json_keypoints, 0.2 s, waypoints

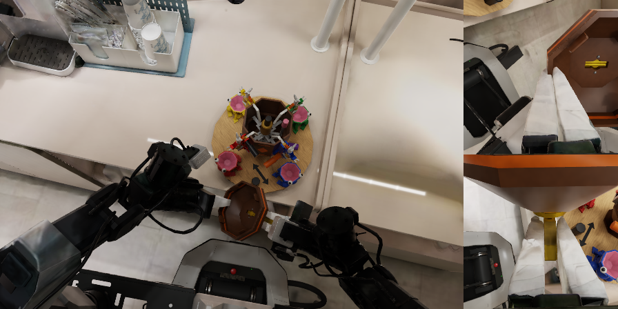R 256 -23 180, 28 78 -56, 96 -21 18, 10. L 273 62 192, 14 -73 -67, -29 -68 67, 4. Camera 164 24 935, 27 5 -96, 17 -99 0
{"right": {"points": [222.2, -115.9, 247.4, 241.3, -19.4, 177.2, 269.9, -25.7, 182.6]}, "left": {"points": [256.2, 149.1, 272.7, 269.7, 53.9, 199.9, 276.6, 70.2, 183.8]}}

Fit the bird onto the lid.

{"right": {"points": [222.5, -109.9, 253.7, 246.0, -14.5, 184.1, 265.2, -18.7, 187.7]}, "left": {"points": [256.3, 149.1, 272.7, 270.2, 55.2, 198.6, 276.1, 68.8, 185.1]}}
